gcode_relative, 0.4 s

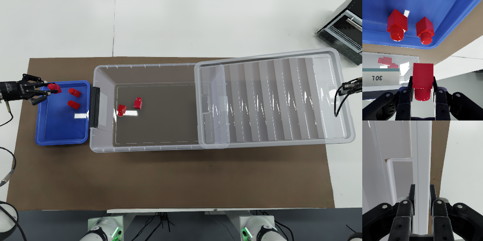R 640 -630 260, 0 -12 -99, 4 -99 12, 21. L 704 575 152, 33 -71 -62, 93 37 6, 32. Camera 427 10 879, 17 -1 -99, -1 -100 1

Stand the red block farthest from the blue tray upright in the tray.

T1 G91 G1 X0.0 Y0.0 Z0.0 A0.0 B0.0 C0.0 S0.0
T2 G91 G1 X15.4 Y30.8 Z-65.9 A-4.9 B-2.1 C12.9 S0.1
